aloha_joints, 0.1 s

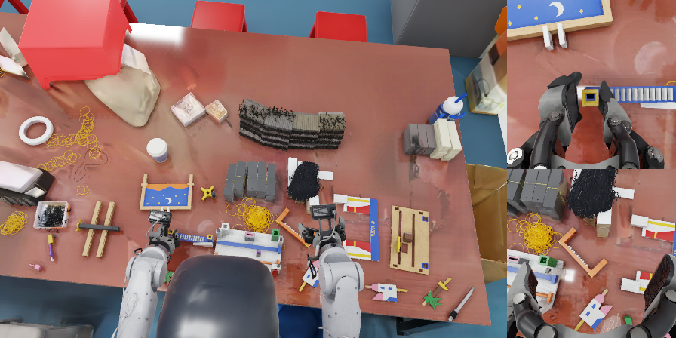R joints -88 -79 92 -126 -77 -3 65, 459 -235 239, 79 13 -59, 16 -99 -1, 121. L joints 93 -89 -90 -101 87 -4 -44, 440 246 70, 70 -4 -71, -6 -100 0, 17. Camera 58 -50 1396, 44 2 -90, 8 -100 1
[1.622, -1.546, -1.576, -1.761, 1.519, -0.071, -0.766, 0.14, -1.537, -1.384, 1.598, -2.191, -1.339, -0.054, 1.129, 1.00]

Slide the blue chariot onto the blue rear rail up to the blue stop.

[1.620, -1.548, -1.573, -1.761, 1.522, -0.069, -0.765, 0.00, -1.537, -1.384, 1.598, -2.191, -1.339, -0.054, 1.129, 1.00]
